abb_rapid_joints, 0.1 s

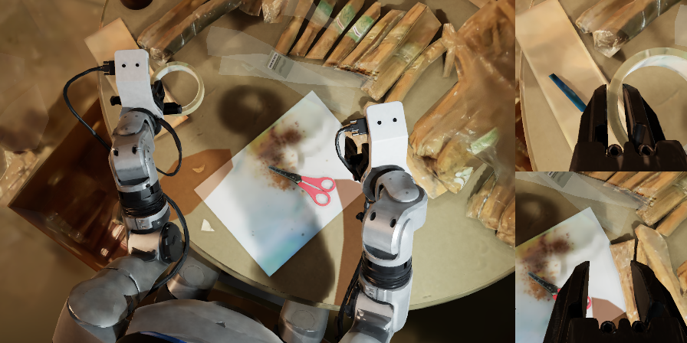R joints -46 -18 6 -9 -7 89 44, 378 -98 157, 61 37 -70, 51 -86 0, 35. L joints -34 4 31 -12 18 78 -8, 365 268 85, 71 28 -65, 42 -90 7, 14. Camera 148 -12 858, 17 7 -98, 36 -93 0
T_ROB_R: MoveAbsJ [-46.3,-18.0,5.8,-9.2,-7.4,89.4,43.8], vmax, fine, tool0;
T_ROB_R: g_MoveTo 35.4;
T_ROB_L: MoveAbsJ [-33.6,3.7,30.9,-11.6,17.7,78.1,-7.7], vmax, fine, tool0;
T_ROB_L: g_MoveTo 13.5;

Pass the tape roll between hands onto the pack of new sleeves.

T_ROB_R: MoveAbsJ [-46.4,-18.2,6.0,-9.1,-7.5,89.6,43.7], vmax, fine, tool0;
T_ROB_R: g_MoveTo 36.3;
T_ROB_L: MoveAbsJ [-38.0,-1.7,43.9,-8.6,21.1,70.4,4.9], vmax, fine, tool0;
T_ROB_L: g_MoveTo 0.0;
